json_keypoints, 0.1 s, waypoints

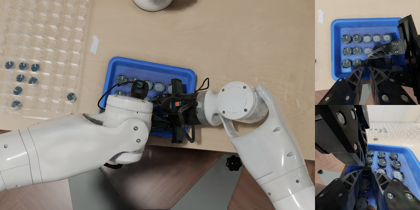R 427 34 17, -4 79 -61, 100 5 0, 26. L 415 51 46, 22 -5 -97, -16 -99 2, 8. Camera 296 19 869, 18 -1 -98, 5 -100 2
{"right": {"points": [431.4, -61.0, 90.2, 404.0, 33.1, 17.2, 449.7, 35.4, 17.4]}, "left": {"points": [389.0, 57.2, 163.2, 412.6, 37.0, 46.5, 417.2, 64.8, 46.0]}}

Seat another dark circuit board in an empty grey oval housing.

{"right": {"points": [430.6, -59.9, 90.5, 406.2, 34.0, 17.1, 446.8, 35.9, 17.3]}, "left": {"points": [389.0, 55.5, 153.3, 412.6, 36.2, 36.6, 416.9, 61.2, 36.1]}}
